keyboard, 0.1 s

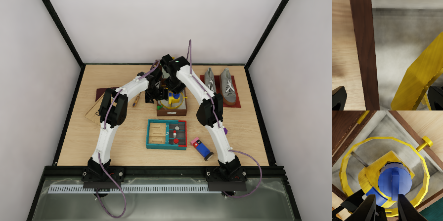R 53 820 604, 2 99 17, 72 10 -69, 24. L -31 917 606, 31 95 9, 95 -32 0, 89. Camera 961, 1 86 50, 100 -1 0

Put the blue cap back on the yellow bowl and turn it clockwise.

R> f1 s1
